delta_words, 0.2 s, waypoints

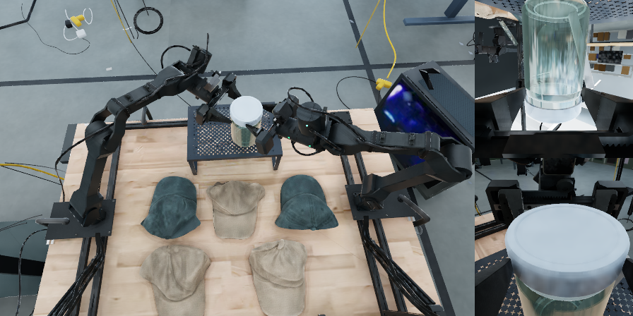R 56 663 459, -79 28 55, 57 0 82, 78. L -5 691 500, 83 18 -52, 53 3 85, 80. Camera 940, 0 90 44, 100 0 0

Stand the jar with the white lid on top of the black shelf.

R close 5
